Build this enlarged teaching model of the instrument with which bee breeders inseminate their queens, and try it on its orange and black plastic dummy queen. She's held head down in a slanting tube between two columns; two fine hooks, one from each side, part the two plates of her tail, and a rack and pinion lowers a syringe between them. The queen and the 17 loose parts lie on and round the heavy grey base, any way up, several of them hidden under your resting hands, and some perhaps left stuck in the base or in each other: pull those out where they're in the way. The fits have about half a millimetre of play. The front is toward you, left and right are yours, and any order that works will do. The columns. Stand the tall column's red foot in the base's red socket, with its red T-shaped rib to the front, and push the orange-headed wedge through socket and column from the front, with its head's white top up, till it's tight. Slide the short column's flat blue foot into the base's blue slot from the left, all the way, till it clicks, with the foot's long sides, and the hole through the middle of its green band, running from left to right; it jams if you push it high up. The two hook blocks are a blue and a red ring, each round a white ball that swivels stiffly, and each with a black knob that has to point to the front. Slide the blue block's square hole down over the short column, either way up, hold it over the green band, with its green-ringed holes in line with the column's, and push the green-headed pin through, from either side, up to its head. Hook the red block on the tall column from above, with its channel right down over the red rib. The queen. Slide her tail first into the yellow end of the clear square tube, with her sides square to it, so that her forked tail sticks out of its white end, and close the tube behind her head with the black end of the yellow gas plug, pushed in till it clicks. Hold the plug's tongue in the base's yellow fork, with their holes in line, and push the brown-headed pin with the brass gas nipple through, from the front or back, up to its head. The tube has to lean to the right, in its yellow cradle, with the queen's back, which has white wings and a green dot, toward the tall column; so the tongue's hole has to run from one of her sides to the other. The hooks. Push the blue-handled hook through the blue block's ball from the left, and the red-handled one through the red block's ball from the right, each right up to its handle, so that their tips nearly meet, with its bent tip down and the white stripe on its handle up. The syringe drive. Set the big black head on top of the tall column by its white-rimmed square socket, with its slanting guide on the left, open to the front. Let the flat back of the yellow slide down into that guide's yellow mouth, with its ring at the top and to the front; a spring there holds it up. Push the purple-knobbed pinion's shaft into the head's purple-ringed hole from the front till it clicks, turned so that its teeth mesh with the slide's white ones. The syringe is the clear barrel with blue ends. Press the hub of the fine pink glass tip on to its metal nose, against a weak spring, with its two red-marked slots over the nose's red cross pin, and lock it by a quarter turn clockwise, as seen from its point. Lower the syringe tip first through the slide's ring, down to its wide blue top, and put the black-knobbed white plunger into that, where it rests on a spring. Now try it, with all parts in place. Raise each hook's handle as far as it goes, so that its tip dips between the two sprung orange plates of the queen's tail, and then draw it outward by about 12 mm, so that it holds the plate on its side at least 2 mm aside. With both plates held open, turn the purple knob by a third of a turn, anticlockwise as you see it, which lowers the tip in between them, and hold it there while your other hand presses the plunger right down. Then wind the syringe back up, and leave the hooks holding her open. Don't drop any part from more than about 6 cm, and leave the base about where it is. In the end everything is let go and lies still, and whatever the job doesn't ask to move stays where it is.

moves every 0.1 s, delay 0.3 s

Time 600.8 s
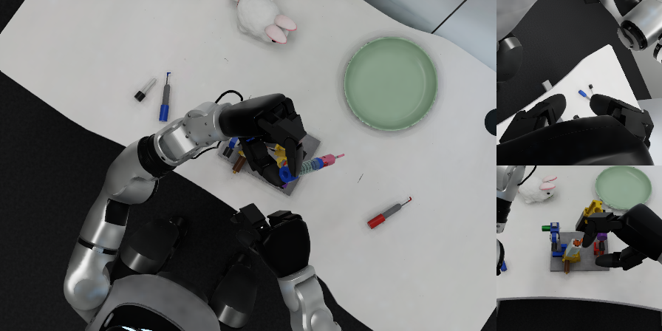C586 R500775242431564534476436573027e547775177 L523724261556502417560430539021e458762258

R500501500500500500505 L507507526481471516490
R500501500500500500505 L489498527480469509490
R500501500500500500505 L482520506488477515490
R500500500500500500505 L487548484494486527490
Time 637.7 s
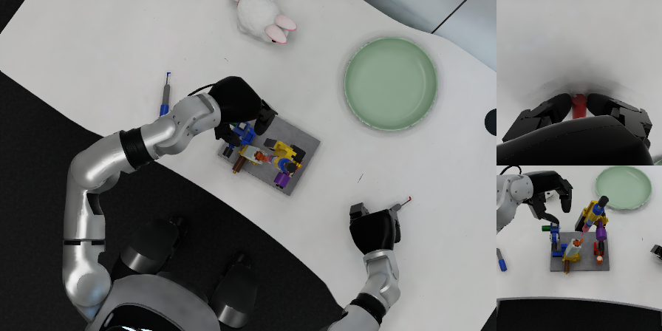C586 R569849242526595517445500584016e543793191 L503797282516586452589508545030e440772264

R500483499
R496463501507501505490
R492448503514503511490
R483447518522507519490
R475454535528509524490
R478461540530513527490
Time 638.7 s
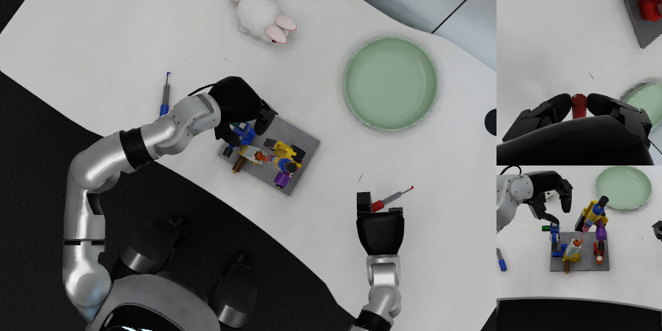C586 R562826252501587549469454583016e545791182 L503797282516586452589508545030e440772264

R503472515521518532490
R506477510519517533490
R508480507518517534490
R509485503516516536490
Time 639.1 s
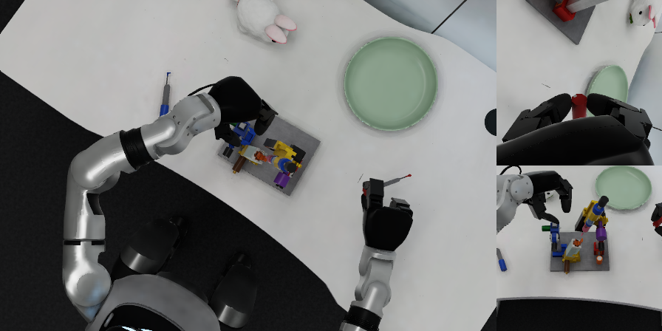C586 R561817259486568572510429569016e543796182 L503797282516586452589508545030e440772264

R509488501515515536490
R508492499514514536490
R507496497512513537490
R505499496511511538490
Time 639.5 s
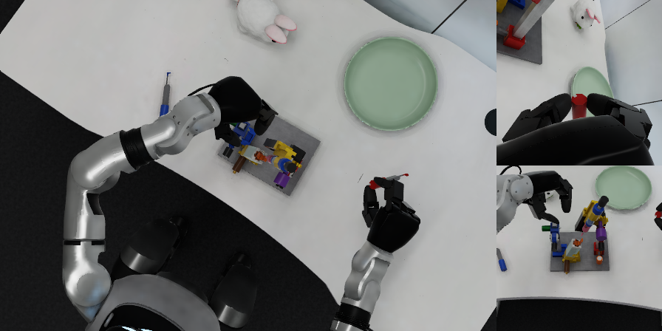C586 R564814261478545586554432550016e541800182 L503797282516586452589508545030e440772264

R503501495511510538490
R499504495511508538490
R496505495511507539490
R493504495511505539490
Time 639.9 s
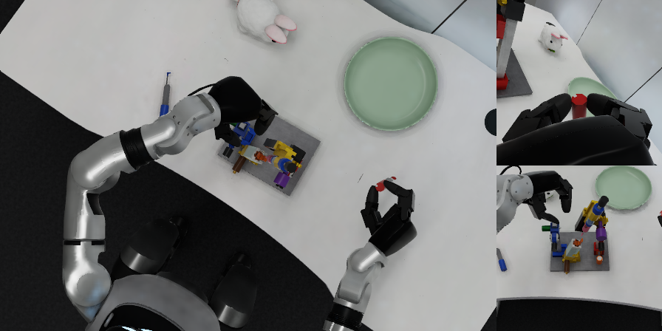C586 R566815259476523594586461532016e538805181 L503797282516586452589508545030e440772264

R491503495511503539490
R488501495512501538490
R485500495512499539490
R482496494514497538490
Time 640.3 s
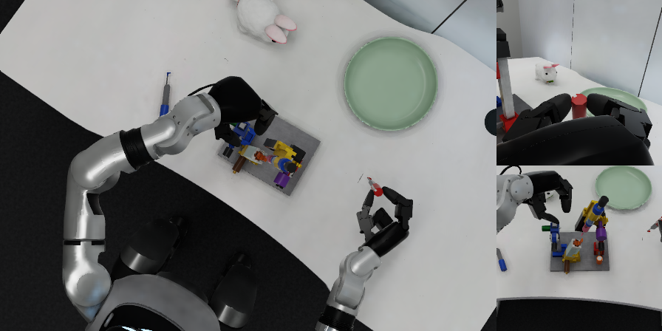C586 R564819257478501598598504522016e535809180 L503797282516586452589508545030e440772264

R480493494515496538490
R479487493517495537490
R479483492519494537490
R480478490521493535490
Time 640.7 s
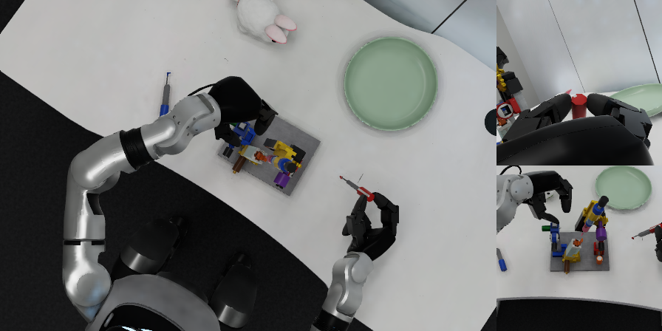C586 R559820255484477596585546525016e531812177 L503797282516586452589508545030e440772264

R481474488523493533490
R483477489523493529490e480513498
R485482491523494526490e478514504
R487500501516495516490
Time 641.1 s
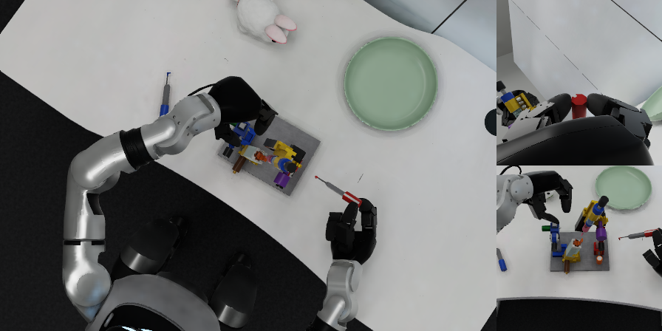C586 R553816251495451587556571543016e526816175 L503797282516586452589508545030e440772264

R488516508509497508490
R490517509503498502490
R492509505
R495500502
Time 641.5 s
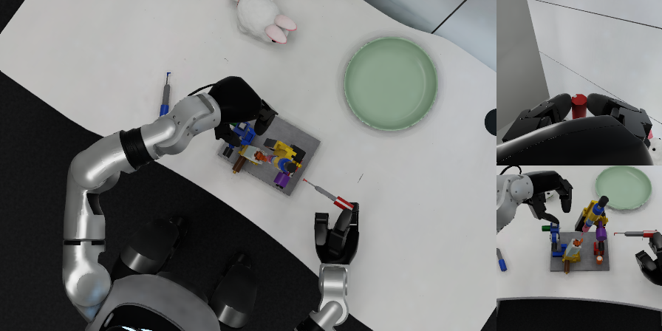C586 R549814251505433574536571561016e521819176 L503797282516586452589508545030e440772264

R495498502
R495498502
R495498502
R496498502
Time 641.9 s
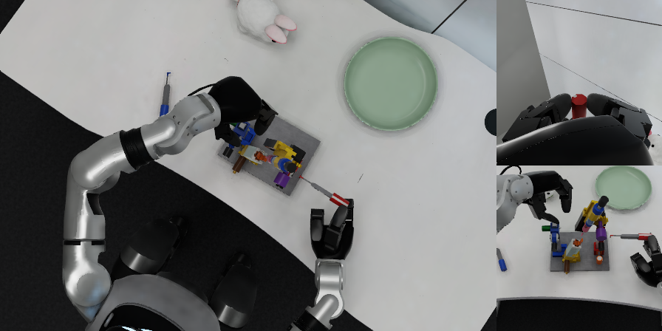C586 R548817252506433574535571561016e520820178 L503797282516586452589508545030e440772264

R497498501
hold
hold
hold
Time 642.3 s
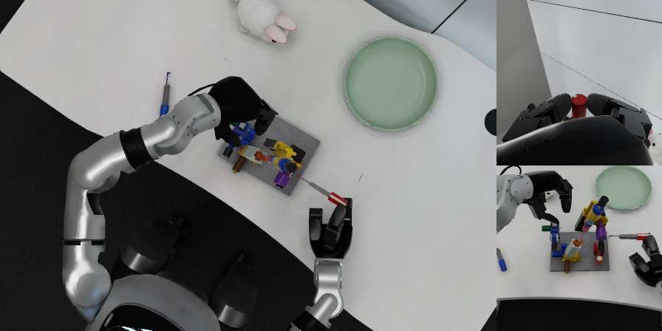C586 R547817252504433574535571561016e520820178 L503797282516586452589508545030e440772264

hold
R500500500499499501490
R500500501497499502490
R498500502497499502490
R497498502
R496498502
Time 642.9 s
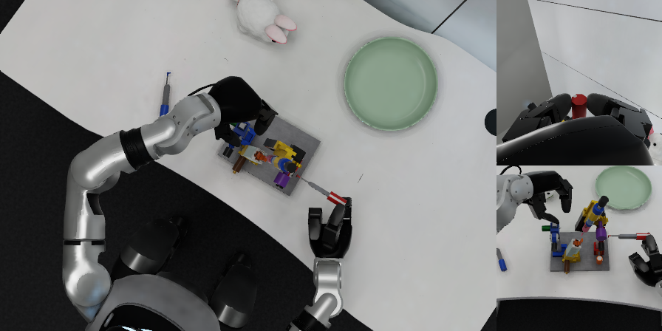C586 R547817252504434575535572561016e520820178 L503797282516586452589508545030e440772264

R496499503e492504506
R496500503e491504507
R496501502
R498499501
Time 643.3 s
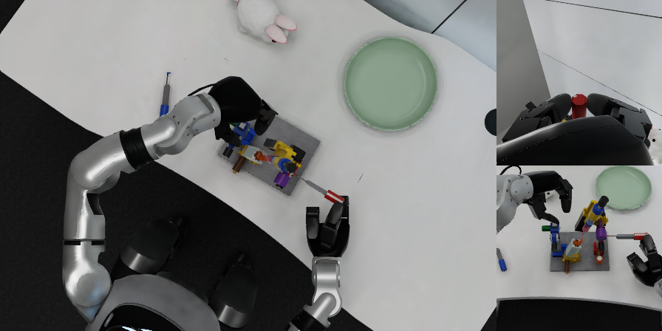C586 R545816253505434575533572561016e519820179 L503797282516586452589508545030e440772264

hold
hold
hold
hold
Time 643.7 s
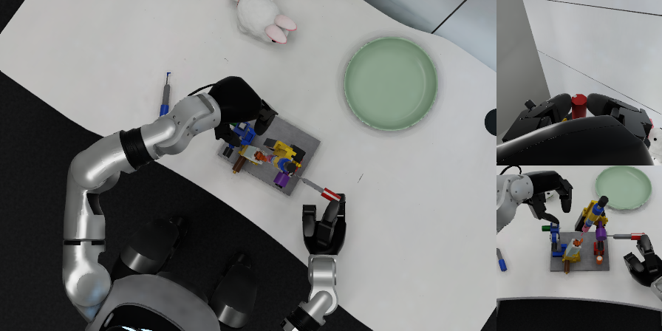C586 R544817254505435576533572560016e517821180 L503797282516586452589508545030e440772264

hold
R497500501
R495500503
R493500504
R492501504
R491500504
R491500504
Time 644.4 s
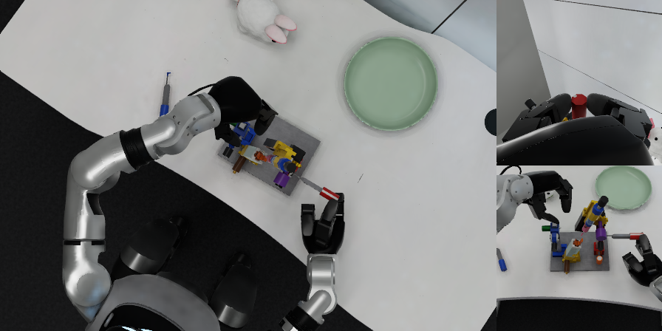C586 R543816255505435576534572560016e516821180 L503797282516586452589508545030e440772264

R493502504
R493502503
R493502503
R493501503
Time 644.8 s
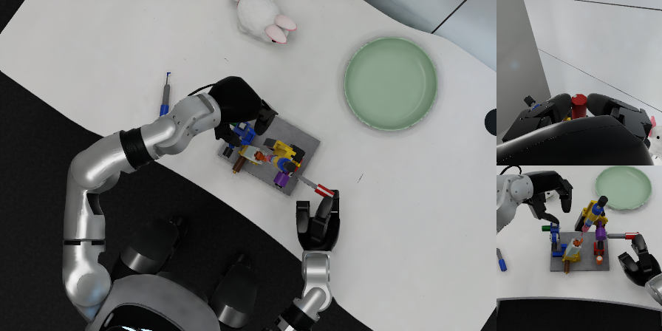C586 R540816256504435575534572561016e514822181 L503797282516586452589508545030e440772264

R493501504
R493502504
R495502502
R497502501
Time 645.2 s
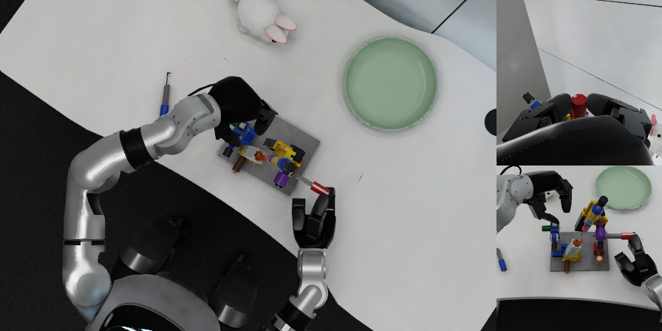C586 R538816257504435576534572560016e513822182 L503797282516586452589508545030e440772264

R497501501
R498501500
R498501500
R497501500
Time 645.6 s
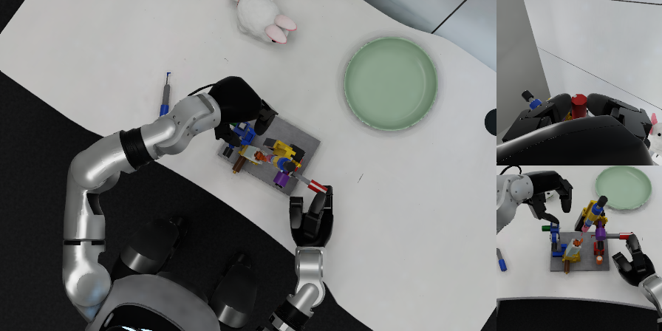C586 R538816258505435576534572560016e512822182 L503797282516586452589508545030e440772264

R498501500
hold
hold
hold
R497501502
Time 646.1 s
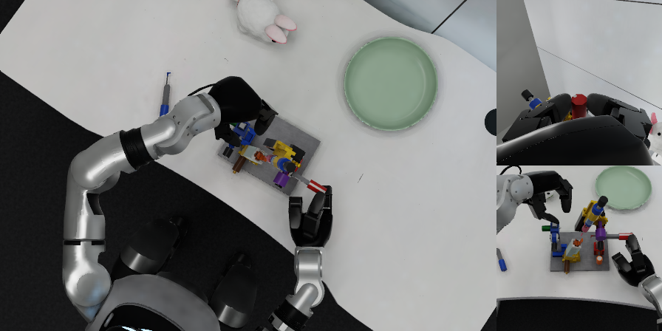C586 R537816258505435576534572560016e512823182 L503797282516586452589508545030e440772264

R494500504
R492500505500501499490
R491500505
R490500505
R490500505
R491500505
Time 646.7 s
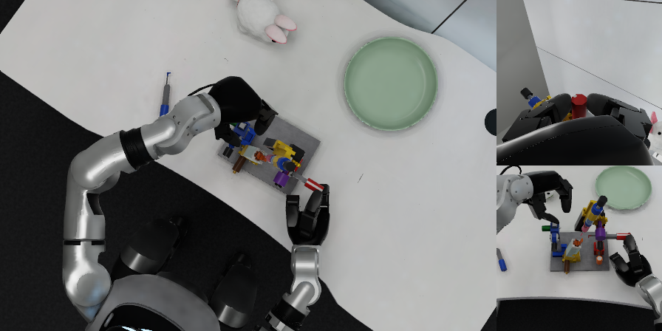C586 R535816259505435576534572560016e510823183 L503797282516586452589508545030e440772264

R491500505
R493500504
R493500504
R493500504
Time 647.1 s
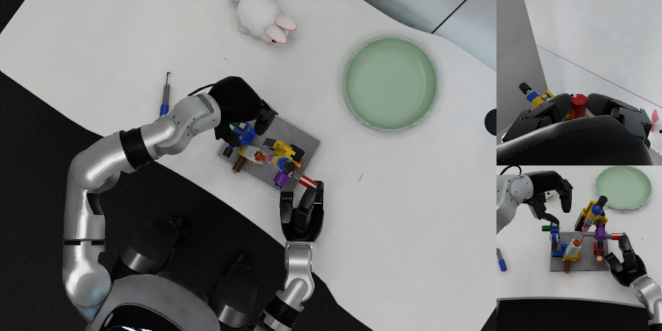C586 R533816260505435576535572560016e509823183 L503797282516586452589508545030e440772264

R492500505
R491500505
R493500503
R496500502
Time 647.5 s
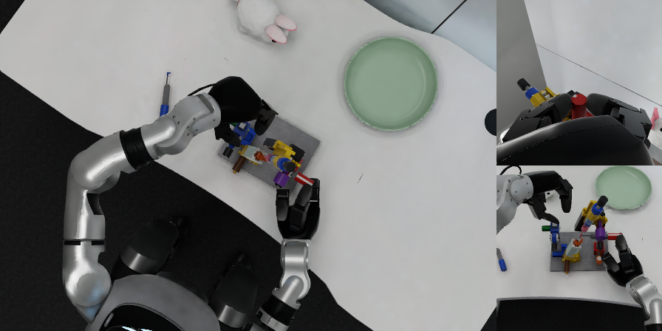C586 R531816262506435576535572560016e507823184 L503797282516586452589508545030e440772264

R497499501
R497499501
R498499501
R498500501
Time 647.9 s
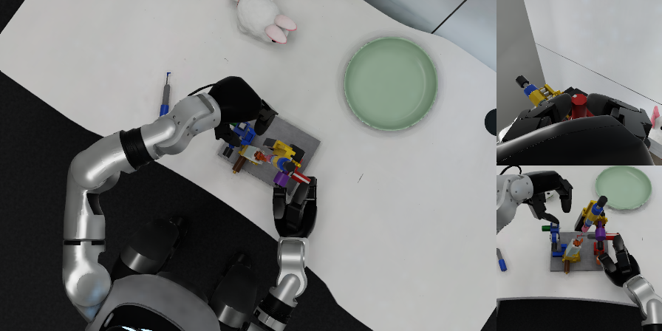C586 R530817262505435576535572559016e507823184 L503797282516586452589508545030e440772264

R498500501
R498500501
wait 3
R499500501500500501523
R500500500500500500523
R500500500500500500516
R503500499500501500512
R503500499500501500509
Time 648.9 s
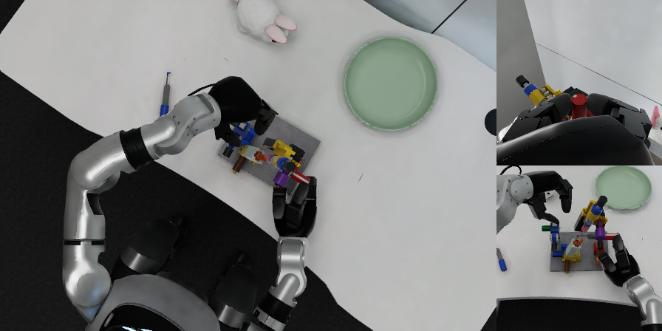C586 R528816263505435576534572560021e506823184 L503797282516586452589508545030e440772264

R503500499500501500508
R502500500500501500507
R502500500500501500506
R502500500500501500506
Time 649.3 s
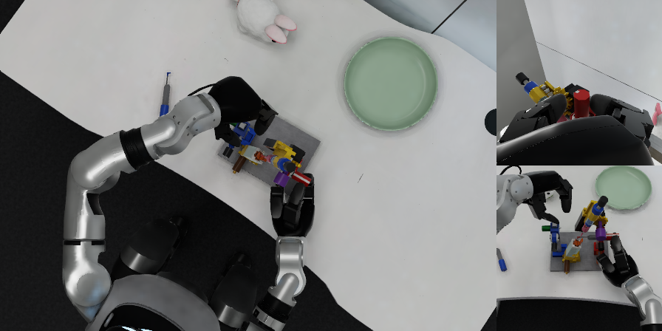C586 R528817263504435576534572560027e506823185 L503797282516586452589508545030e440772264

R501500500500500500506
R500500500500500500505
R500500500500500500505
R500500500500500500505
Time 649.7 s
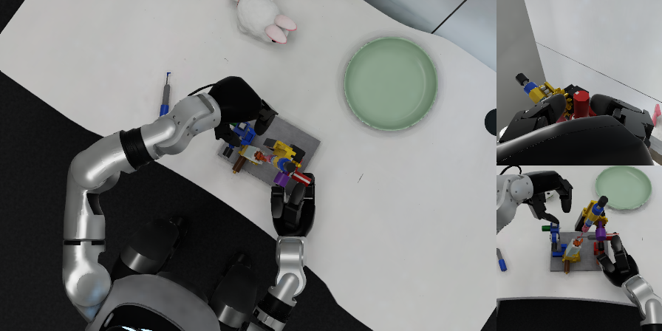C586 R529817263505435576535572560028e506823184 L503797282516586452589508545030e439773264

R500500500500500500505
R499505494500500500505 L490510521513498497491
R499510488500500500505 L479521541525496494491
R501513483500500498505 L466533548534499496495
R502512483500500497505 L461538544536503498500
R516506485499501486505 L455542530535509502500
R530500487499503475505 L450545519533513505500
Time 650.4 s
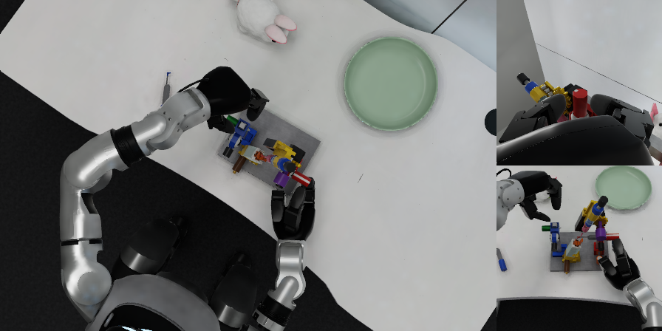C586 R529819259505435576535572559028e507823182 L496803294522594473587493549027e434776263

R541494487498504467505 L447547503527518509500
R544489486499504465505 L449548489521523511500
R545484484499503463505 L450547477513525512500
R544481483498502463505 L449546470508525513500
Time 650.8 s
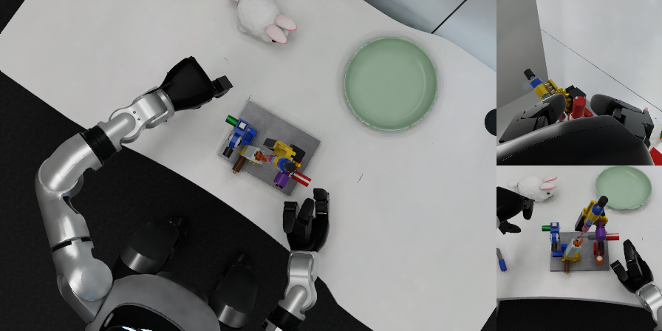C586 R537820254490436577553562558028e513822178 L478819303517598510592480533026e422780261

R542477482497501463505 L448543462501524514500
R541474481497500463505 L447541458497523514500
R528483487498501476505 L465527470496514509500
R515492493499502489505 L482514484497506505500
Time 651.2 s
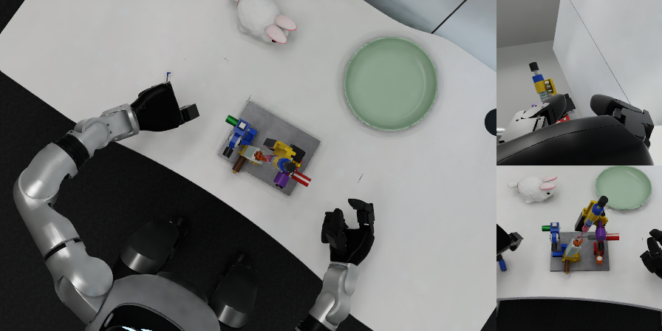C586 R552813249464448578575534557028e525817176 L461834294508598519600492503026e414781257

R507497497501502497505 L493506494
R506496497501502498505 L494505496
R506497497501502498505 L494504497
R506496498500502499505 L494504497
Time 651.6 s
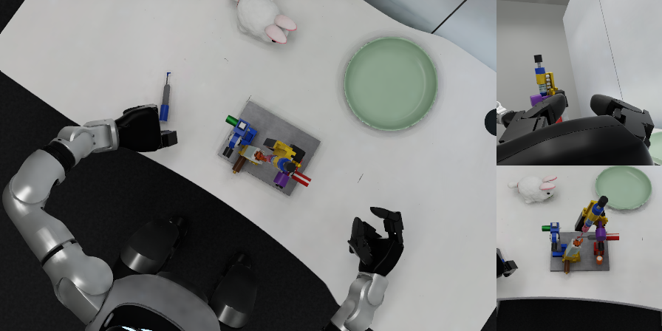C586 R557810246454458578580519557028e530813174 L453839287503599516600499490026e410780255

R504497498500502499505 L495503498
R503499499500501499505 L497502499
R501499499500500499505 L498501499
R501501499500500500505
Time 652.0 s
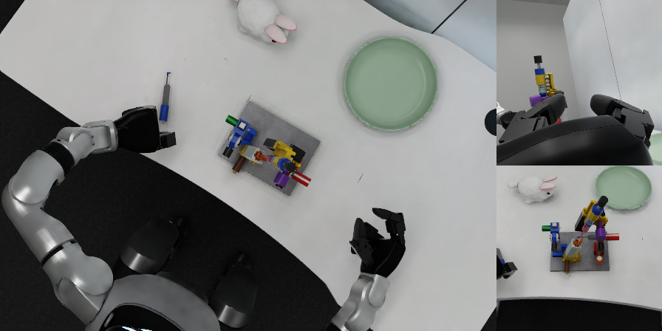C586 R559809246455458579581518556028e530813174 L452840287502599515600499491026e410780254

R500500500500500500505
R500500500500500500505
R500500500500500500505
R500500500500500500505 L504502508
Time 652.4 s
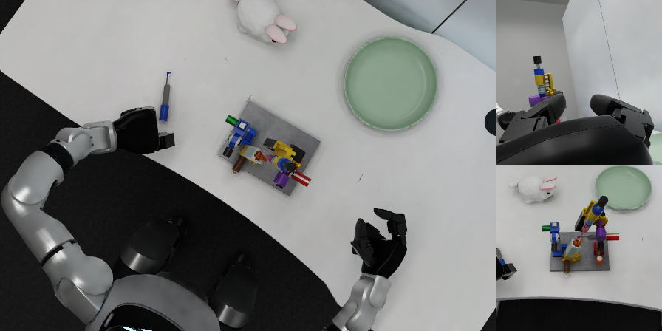C586 R559809246455458579581518556028e531813174 L452840286502599515600500491026e410780255

R500500500500500500505 L509504515
R500500500500500500505 L511505521
R500500500500500500505 L510504523
R500500500500500500505 L509505523
R500500500500500500505 L507504522
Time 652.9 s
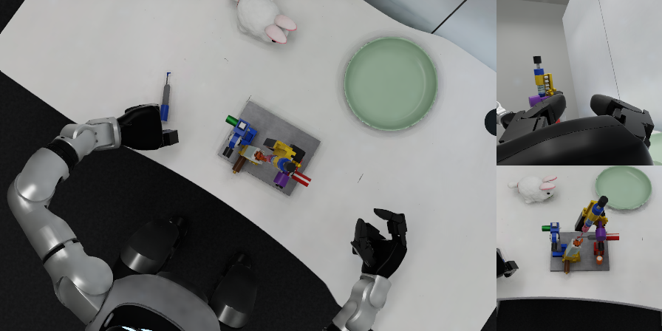C586 R559809246455458579581518556028e531813174 L455842290502599514600499491026e414783256

R500500500500500500505 L503502516
R500500500500500500505 L499504510
R500500500500500500505 L499507505
R500500500500500500505 L500506503
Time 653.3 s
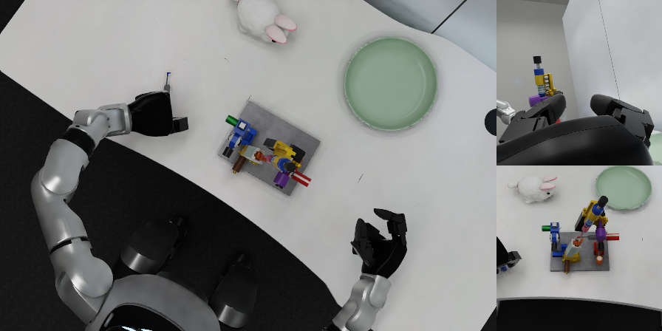C586 R559809246455458579581518556028e531813174 L458844296502599514600499491026e422786259

R500500500500500500505 L499506503
R500500500500500500505 L499507502
R500500500500500500505 L500508502
R500500500500500500505 L498508502
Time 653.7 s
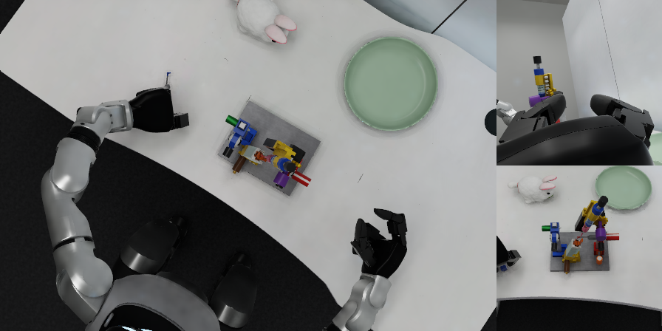C586 R559809246455458579581518556028e531813174 L458846297502599515600499491026e425789260

R500500500500500500505 L498508502
R500500500500500500505 L498508502
R500500500500500500505 L498505502
R500500500500500500505 L497503502
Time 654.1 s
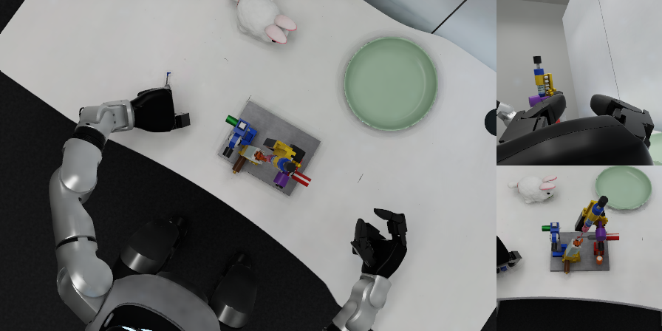C586 R559809246455458579581518556028e531813174 L459848298503599514600499491026e428791260

R500500500500500500505 L498502501
R500500500500500500505 L498502501
R500500500500500500505 L498502500
R500500500500500500505 L499502500
